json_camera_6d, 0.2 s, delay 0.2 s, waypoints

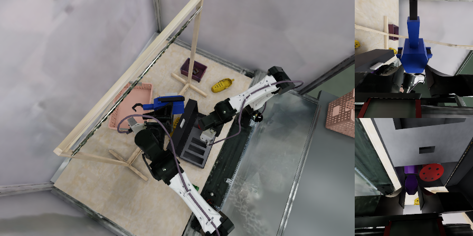R 204 30 970, -2 37 93, -87 -46 17, 34. L -31 -29 687, 5 -84 54, -2 -55 -84, 62. Camera 1007, 0 -31 -95
{"right": {"position": [0.204, 0.030, 0.970], "rotation": [-0.487, 0.808, -0.332, -0.873, -0.457, 0.168], "gripper": 0.034}, "left": {"position": [-0.031, -0.029, 0.687], "rotation": [-0.998, -0.033, 0.050, -0.024, -0.546, -0.837], "gripper": 0.062}}

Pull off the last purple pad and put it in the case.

{"right": {"position": [0.205, 0.030, 0.970], "rotation": [-0.482, 0.815, -0.321, -0.876, -0.453, 0.164], "gripper": 0.046}, "left": {"position": [-0.035, -0.015, 0.686], "rotation": [-0.998, -0.033, 0.047, -0.022, -0.546, -0.838], "gripper": 0.022}}
